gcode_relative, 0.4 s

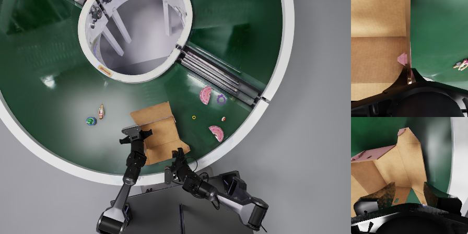R 231 -46 125, 38 22 -90, -92 23 -33, 54. L 413 95 95, 67 4 -74, -3 100 2, 5. Camera 380 -85 1189, 4 -2 -100, -26 -97 1

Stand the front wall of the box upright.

T1 G91 G1 X-2.7 Y0.9 Z-32.4 A-3.0 B0.7 C7.9 S58.0
T2 G91 G1 X0.0 Y0.0 Z0.0 A0.0 B0.0 C0.0 S0.0
